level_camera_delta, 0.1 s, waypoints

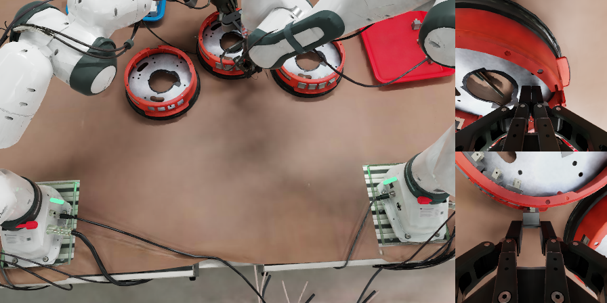R 74 1018 633, 0 100 0, 86 0 51, 24. L 27 1038 821, 39 92 -8, 26 -3 96, 0. Camera 1085, 0 94 34, 100 0 0

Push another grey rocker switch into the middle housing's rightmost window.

R491506499500499500476 L493528490497502501499
